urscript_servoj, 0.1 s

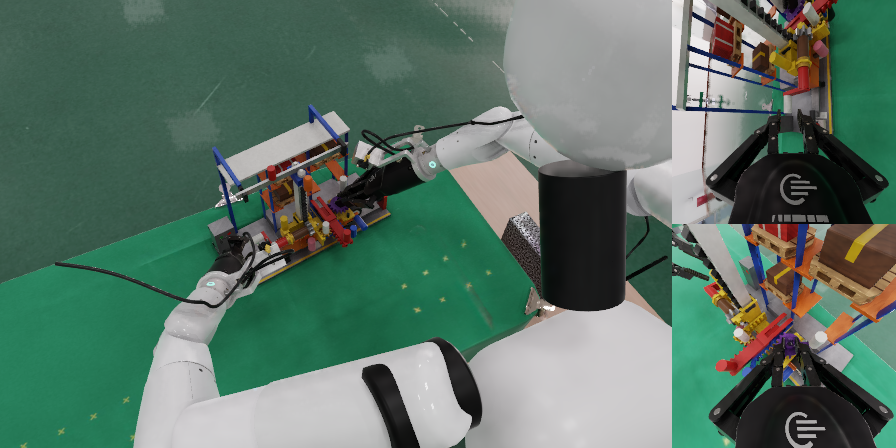R joints 87 -75 -84 25 -50 -38 13, 614 -7 111, 43 58 -69, 80 -60 0, 18. L joints -56 42 53 -63 62 23 41, 570 236 130, 67 -42 -61, -70 -9 -71, 30. Camera -133 351 1196, 52 -24 -82, -42 -91 0
servoj([1.5124, -1.3112, -1.4707, 0.4367, -0.8763, -0.6659, 0.2251]) # right
rq_move(209) # right
servoj([-0.9846, 0.7284, 0.9186, -1.0947, 1.0825, 0.4007, 0.7168]) # left
rq_move(178) # left

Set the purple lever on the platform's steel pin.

servoj([1.5060, -1.3247, -1.4556, 0.4012, -0.8670, -0.6803, 0.1892]) # right
rq_move(255) # right
rq_move(181) # left
